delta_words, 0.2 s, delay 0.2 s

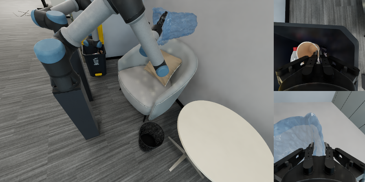R 205 173 850, 42 -52 74, -1 -82 -57, 32. L -465 859 1515, 26 95 16, 39 5 -92, 5. Camera 1242, 8 74 67, 99 -11 0

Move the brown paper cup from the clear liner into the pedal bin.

R right 0 close 32 L left 14 down 102 away 8 cw 14 tipleft 1 close 5
